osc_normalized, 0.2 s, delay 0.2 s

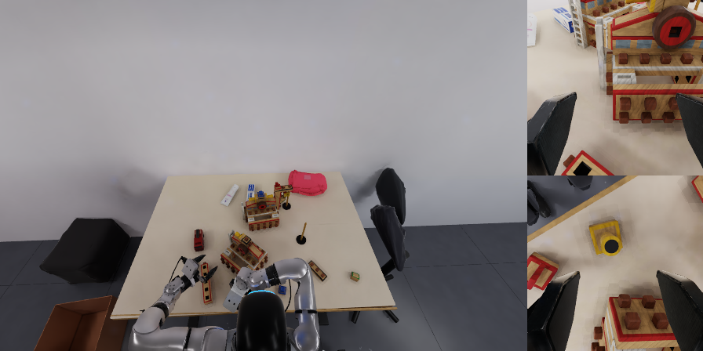R 175 87 92, -6 20 -98, 44 89 15, 54. L 275 220 134, 76 -60 -25, -62 -79 0, 72. Camera -61 -8 1004, 70 1 -72, 2 -100 1

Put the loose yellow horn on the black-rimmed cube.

[-0.011, 0.006, -0.043, -0.065, -0.025, 0.073, -0.36, 0.001, -0.010, 0.005, -0.008, -0.003, -0.008, -0.76]
